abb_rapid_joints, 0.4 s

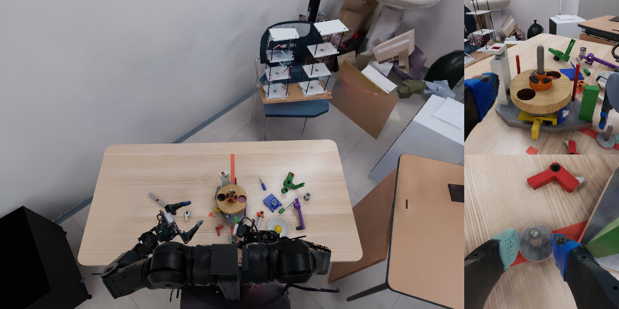R joints 13 35 -70 74 17 13 3, 182 -4 27, 25 72 -64, 94 -33 0, 29. L joints 7 -56 36 78 -19 -29 -59, 235 138 203, 54 -84 6, -84 -54 0, 83. Camera -131 -18 1224, 52 1 -86, -2 -100 -2
T_ROB_R: MoveAbsJ [12.8,34.9,-69.8,73.7,16.9,13.3,3.2], vmax, fine, tool0;
T_ROB_R: g_MoveTo 28.5;
T_ROB_L: MoveAbsJ [6.9,-56.4,36.5,77.8,-18.6,-29.2,-59.1], vmax, fine, tool0;
T_ROB_L: g_MoveTo 83.1;

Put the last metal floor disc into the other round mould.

T_ROB_R: MoveAbsJ [12.0,33.0,-67.0,72.2,14.7,14.5,3.1], vmax, fine, tool0;
T_ROB_R: g_MoveTo 0.0;
T_ROB_L: g_MoveTo 83.5;
